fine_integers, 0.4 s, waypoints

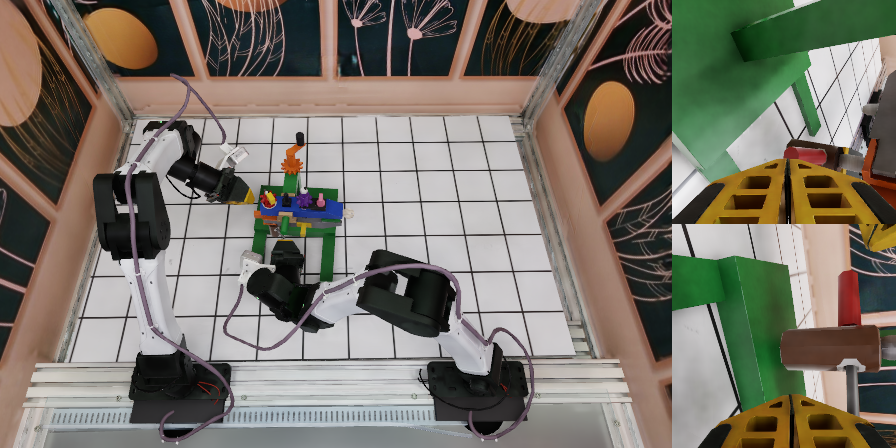R 289 103 74, 95 13 -28, 30 -16 94, 0. L 377 181 122, -14 -81 -57, -35 -50 79, 0. Camera -167 -5 967, 49 -1 -87, -1 -100 1
28900,10255,7370,15102,14173,12731,0,37731,18124,12219,21305,-4709,482,0

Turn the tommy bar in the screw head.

29383,10414,9569,15376,14014,13391,0,37819,18113,12184,21309,-4700,470,0
